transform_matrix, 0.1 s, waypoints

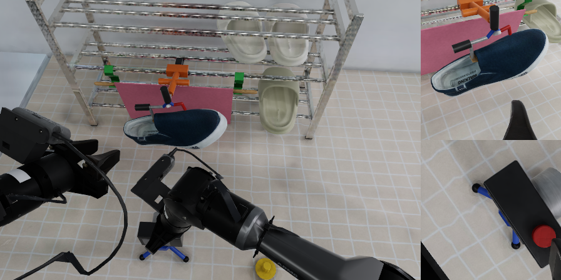R 235 107 154, 16 25 -95, 86 -51 1, 0. L 280 209 329, 77 -41 -49, -43 -90 7, 40. Camera 10 11 764, 58 5 -81, 8 -100 0
right matrix: 0.486 0.859 0.161 0.235 0.821 -0.512 0.252 0.107 0.299 0.010 -0.954 0.154; gripper: 0.000
left matrix: 0.472 -0.427 0.771 0.280 -0.152 -0.901 -0.405 0.209 0.868 0.074 -0.491 0.329; gripper: 0.040

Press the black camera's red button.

right matrix: 0.486 0.859 0.157 0.234 0.816 -0.511 0.270 0.116 0.313 -0.003 -0.950 0.151
left matrix: 0.446 -0.468 0.763 0.273 -0.230 -0.884 -0.408 0.208 0.865 0.006 -0.502 0.324
